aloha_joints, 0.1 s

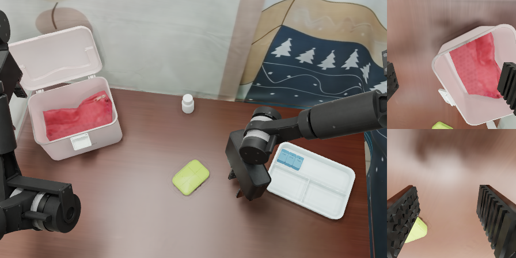R joints 2 101 -46 -79 -64 -41 -42, 420 -115 82, -14 10 -99, -89 -44 8, 46. L joints -121 -107 88 -107 23 136 -80, 491 426 233, 2 1 -100, 100 -1 2, 80. Camera 70 -43 1045, 46 5 -89, 11 -99 0
[-2.115, -1.871, 1.541, -1.870, 0.409, 2.372, -1.389, 1.00, 0.026, 1.762, -0.805, -1.382, -1.109, -0.714, -0.724, 0.57]

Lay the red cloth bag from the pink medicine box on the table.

[-2.115, -1.871, 1.541, -1.870, 0.409, 2.372, -1.389, 1.00, 0.069, 1.721, -1.003, -1.457, -0.976, -0.508, -0.618, 0.56]
